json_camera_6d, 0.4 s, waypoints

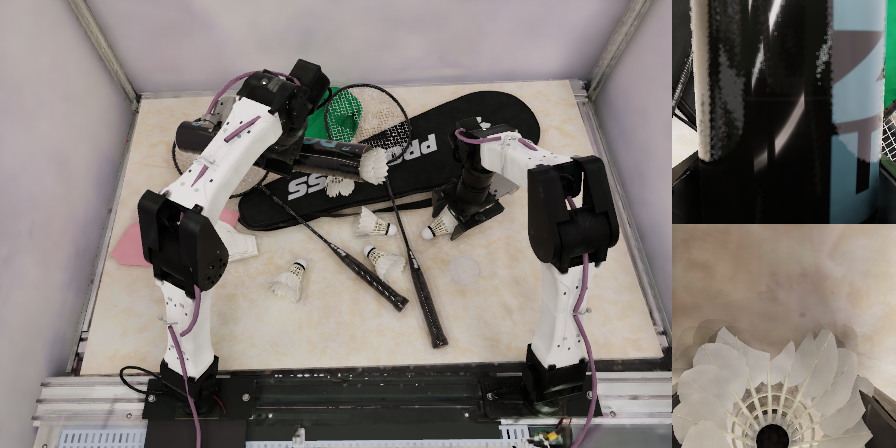R 242 -2 1061, 2 50 86, 48 75 -45, 60. L -104 -137 944, -35 6 94, 25 -96 15, 63. Camera 953, -4 -48 -88
{"right": {"position": [0.242, -0.002, 1.061], "rotation": [0.875, -0.428, 0.227, 0.484, 0.751, -0.449], "gripper": 0.060}, "left": {"position": [-0.104, -0.137, 0.944], "rotation": [-0.905, -0.285, -0.316, 0.248, -0.957, 0.152], "gripper": 0.063}}

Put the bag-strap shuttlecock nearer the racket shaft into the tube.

{"right": {"position": [0.240, -0.004, 1.058], "rotation": [0.877, -0.423, 0.229, 0.481, 0.757, -0.443], "gripper": 0.046}, "left": {"position": [-0.104, -0.136, 0.944], "rotation": [-0.903, -0.291, -0.316, 0.255, -0.955, 0.152], "gripper": 0.022}}
